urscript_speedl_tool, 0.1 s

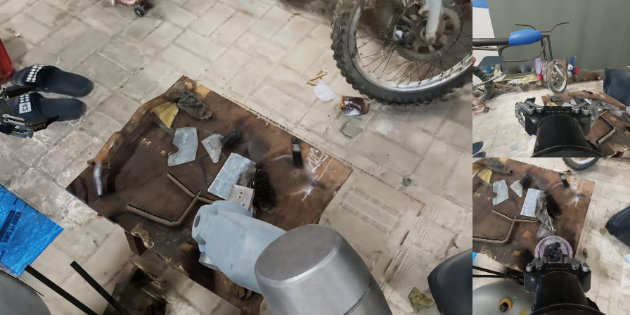R 20 1014 478, 10 94 32, 96 -1 -28, 31. L -394 844 741, 74 28 61, 63 1 -78, 104. Camera 1094, 1 82 58, 100 -1 0

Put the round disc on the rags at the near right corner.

speedl(in_tool([-0.025, -0.005, 0.043, 0.00, 0.00, 0.00]), a=5) # right
rq_move(204) # right
speedl(in_tool([0.000, 0.000, 0.000, 0.00, 0.00, 0.00]), a=5) # left
rq_move(0) # left
